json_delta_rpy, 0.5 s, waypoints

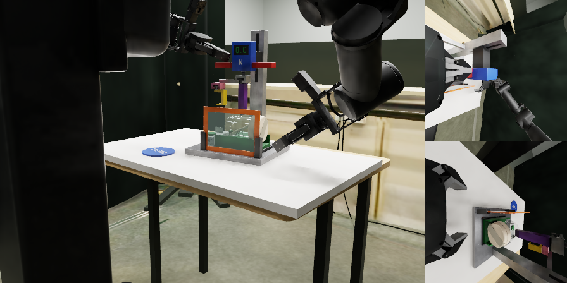R 278 -217 60, -14 78 -61, 98 18 0, 99. L 325 17 295, 20 -89 -40, -98 -21 -2, 0. Camera -553 -718 276, 73 65 -21, 67 -75 0

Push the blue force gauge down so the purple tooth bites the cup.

{"right": {"position": {"x": 0.0, "y": 0.0, "z": -0.1}, "grip": 0.92}, "left": {"position": {"x": -5.8, "y": -0.1, "z": -19.8}, "rotation": {"roll": 0.9, "pitch": 1.4, "yaw": -0.3}}}
